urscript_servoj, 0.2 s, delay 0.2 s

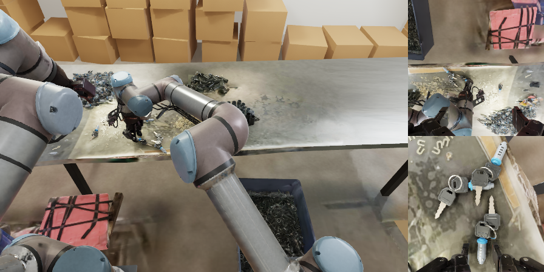R joints 125 -30 44 -103 -90 -32, 621 290 18, 0 0 -100, -93 38 0, 36. L joints 71 -127 111 -102 -82 -15, 374 355 423, 49 -3 -87, 2 100 -2, 88. Camera -212 31 873, 69 -4 -72, -5 -100 0
servoj([2.1798, -0.5233, 0.7598, -1.7996, -1.5735, -0.5649]) # right
rq_move(152) # right
servoj([1.2404, -2.2103, 1.9385, -1.7855, -1.4389, -0.2669]) # left
rq_move(0) # left

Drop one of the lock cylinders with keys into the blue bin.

servoj([2.1791, -0.5236, 0.7682, -1.8081, -1.5736, -0.5657]) # right
rq_move(255) # right
